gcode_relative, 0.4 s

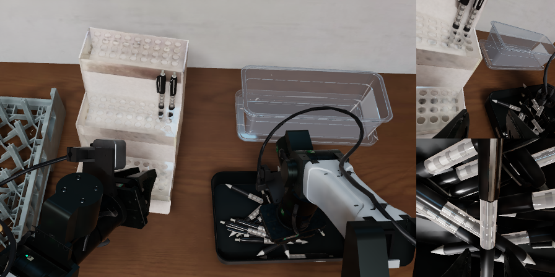R 316 -235 47, -4 -1 -100, 26 -97 0, 24. L 357 20 211, 78 -52 -36, -34 -82 45, 28. Camera 2 -7 879, 53 -10 -84, -4 -100 9

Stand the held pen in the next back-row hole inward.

T1 G91 G1 X0.7 Y-0.1 Z1.8 A-0.1 B-0.3 C0.1 S0.0
T2 G91 G1 X-63.9 Y-54.5 Z-30.1 A-37.9 B16.2 C12.1 S27.6
